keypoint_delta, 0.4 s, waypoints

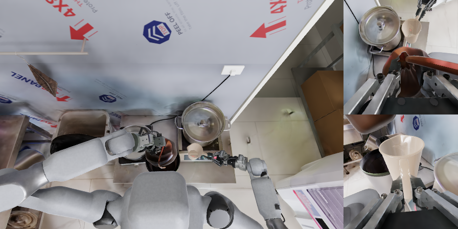R 222 1146 255, -84 44 31, 34 0 94, 15. L -17 922 255, 55 81 21, 16 14 -98, 23. Camera 1594, 2 91 42, 100 -2 0

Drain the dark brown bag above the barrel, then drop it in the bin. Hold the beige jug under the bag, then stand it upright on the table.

R418501496501497506489497479 L501441505498491536502497491
